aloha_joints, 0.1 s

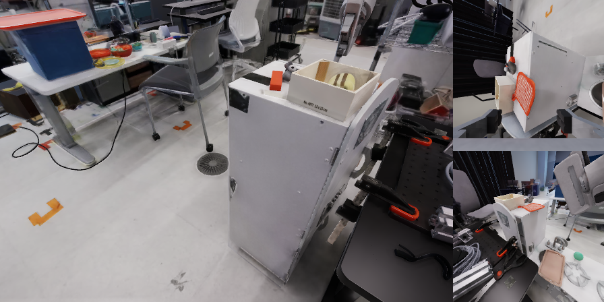R joints -23 59 -14 -74 48 83 -17, 567 -212 58, -14 83 -55, 9 -54 -84, 71. Camera 360 537 239, 50 -57 -65, -75 -66 -1
[-0.403, 1.038, -0.248, -1.298, 0.844, 1.448, -0.299, 0.91]

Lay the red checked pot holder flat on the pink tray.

[-0.453, 1.134, -0.202, -1.194, 0.874, 1.335, -0.284, 0.84]
